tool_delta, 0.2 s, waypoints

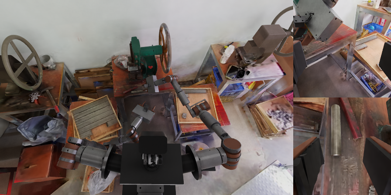R -18 1205 744, -66 73 18, -15 -36 92, 39. L 23 1102 519, 45 35 82, 88 0 -48, 71. Camera 1508, 0 88 47, 100 0 0

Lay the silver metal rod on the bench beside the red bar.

done
